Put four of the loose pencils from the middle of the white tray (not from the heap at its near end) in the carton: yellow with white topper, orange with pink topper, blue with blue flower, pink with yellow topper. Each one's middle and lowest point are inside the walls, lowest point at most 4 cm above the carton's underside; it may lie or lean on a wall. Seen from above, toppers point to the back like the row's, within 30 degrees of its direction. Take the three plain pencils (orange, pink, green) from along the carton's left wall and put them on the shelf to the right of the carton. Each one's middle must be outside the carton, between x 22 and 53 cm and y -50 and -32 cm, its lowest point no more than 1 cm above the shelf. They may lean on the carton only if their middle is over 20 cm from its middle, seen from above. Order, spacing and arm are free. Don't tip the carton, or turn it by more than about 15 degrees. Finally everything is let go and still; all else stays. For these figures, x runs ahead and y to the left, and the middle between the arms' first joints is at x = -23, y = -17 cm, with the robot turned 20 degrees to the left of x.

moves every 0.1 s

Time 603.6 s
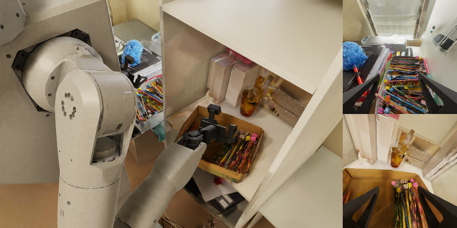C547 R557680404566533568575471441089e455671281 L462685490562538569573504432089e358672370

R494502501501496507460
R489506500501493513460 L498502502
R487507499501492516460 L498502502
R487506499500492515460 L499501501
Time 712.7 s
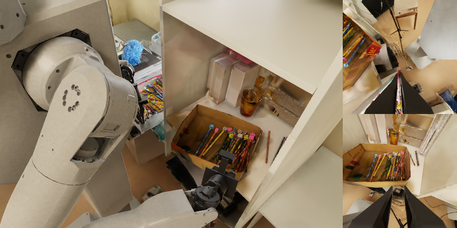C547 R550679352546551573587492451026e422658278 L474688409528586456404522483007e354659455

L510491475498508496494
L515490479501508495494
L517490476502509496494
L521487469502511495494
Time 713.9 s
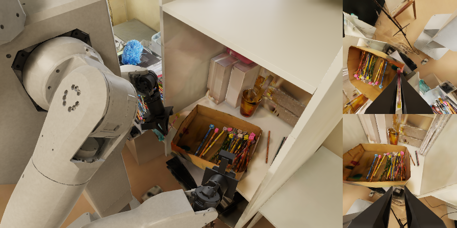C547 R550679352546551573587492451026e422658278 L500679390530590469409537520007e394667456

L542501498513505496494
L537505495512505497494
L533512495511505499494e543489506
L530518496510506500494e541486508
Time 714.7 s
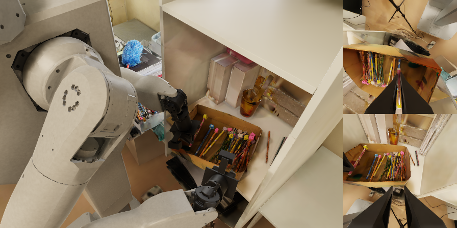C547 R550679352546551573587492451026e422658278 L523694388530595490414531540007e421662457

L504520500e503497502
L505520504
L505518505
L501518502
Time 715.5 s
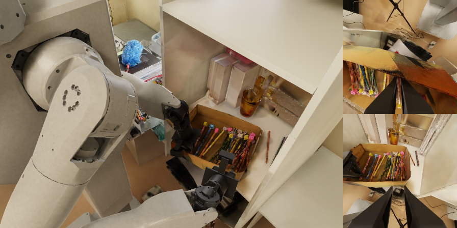C547 R550679352546551573587492451026e422658278 L525705388530595490414531540012e420663456

L500500500500500500511
hold
hold
hold
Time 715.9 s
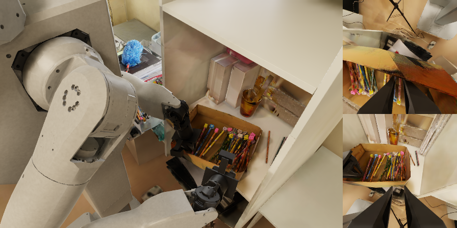C547 R550679352546551573587492451026e422658278 L525705388530595490414531540018e420663456

hold
L499491499
L499481499
L497468499
L498457499
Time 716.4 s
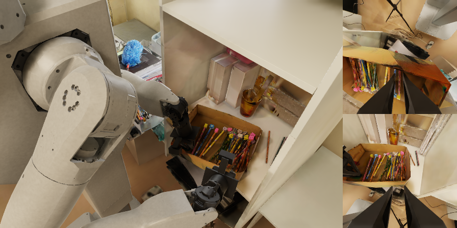C547 R550679352546551573587492451026e422658278 L523698388528596491413529540018e421662457

L498446498
L496442497e522478518
L498462496e517482515
L503482500
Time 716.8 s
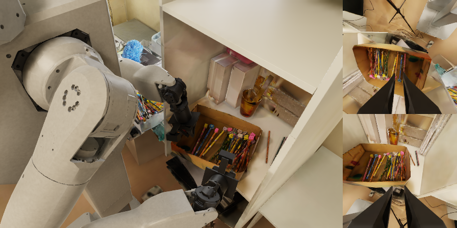C547 R550679352546551573587492451026e422658278 L522679387530595490414532540018e427656462

hold
L498504499
L499502500
hold
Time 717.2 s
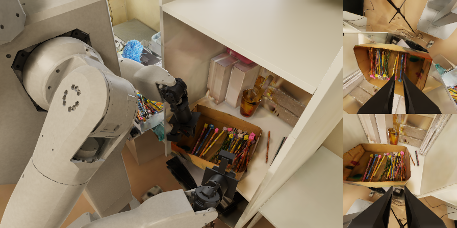C547 R550679352546551573587492451026e422658278 L522679387530595490414531541018e428656462

hold
hold
hold
hold
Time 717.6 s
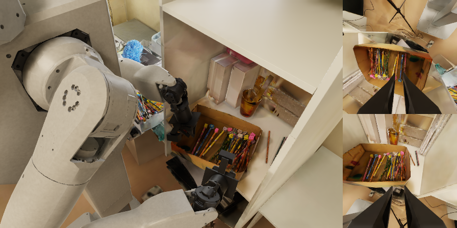C547 R550679352546551573587492451026e422658278 L522680387530595490414531540018e428656462

hold
hold
hold
hold
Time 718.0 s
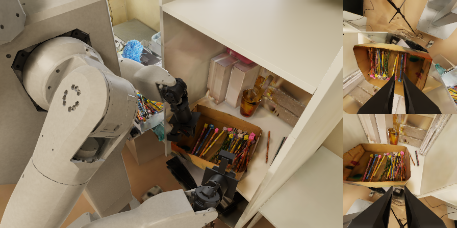C547 R550679352546551573587492451026e422658278 L522680387530595490414531540018e428656462

hold
hold
hold
hold
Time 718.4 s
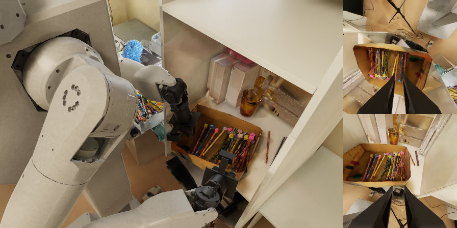C547 R550679352546551573587492451026e422658278 L522680387530595490414531540018e428656462

done
